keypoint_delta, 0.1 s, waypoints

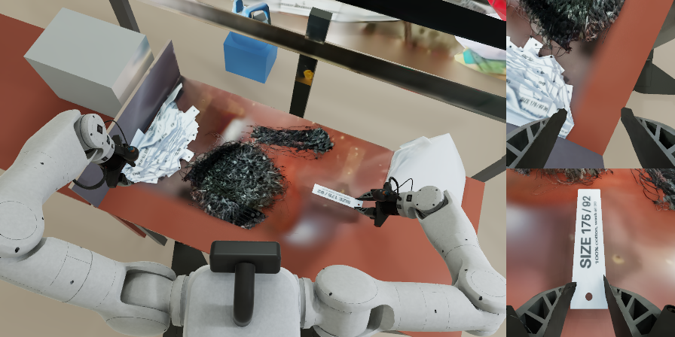R 366 1154 346, -60 76 24, 37 0 93, 33. L -336 980 383, 17 98 1, 6 0 -100, 60. Camera 1203, 1 93 38, 100 -2 0

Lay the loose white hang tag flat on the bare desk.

R500518499502500507497500496 L500500500500500495499500504
